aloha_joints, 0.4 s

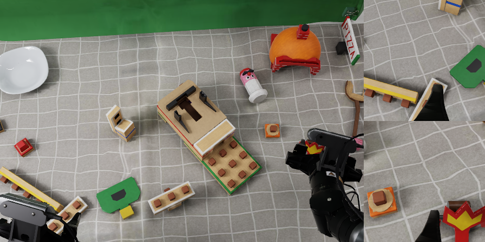R joints 22 90 -35 89 -30 -58, 359 -270 74, 70 -26 -67, -33 -94 1, 70. L joints 2 48 -33 -25 39 36, 242 249 168, 65 -24 -72, -34 -94 0, 57. Camera 94 41 929, 38 -3 -92, -7 -100 0
[0.032, 0.843, -0.579, -0.439, 0.677, 0.633, 0.58, 0.380, 1.567, -0.614, 1.545, -0.523, -1.006, 0.70]

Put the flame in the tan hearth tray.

[0.032, 0.843, -0.579, -0.439, 0.677, 0.633, 0.58, 0.346, 1.619, -0.639, 1.471, -0.476, -0.947, 0.69]
